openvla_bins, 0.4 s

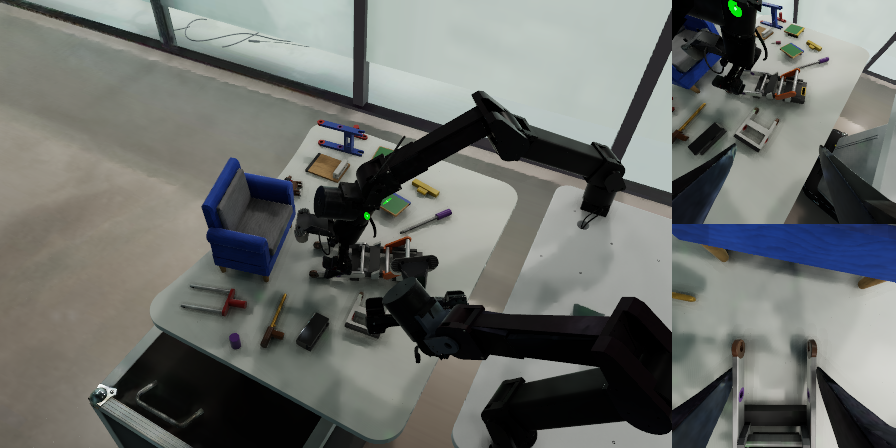R -13 72 1284, -35 60 72, 9 -74 66, 92. L 130 142 1069, -7 -14 99, 99 -8 6, 93. Camera 1024, 0 -66 -75

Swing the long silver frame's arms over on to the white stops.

128 128 129 129 129 129 138 128 128 128 128 128 128 255
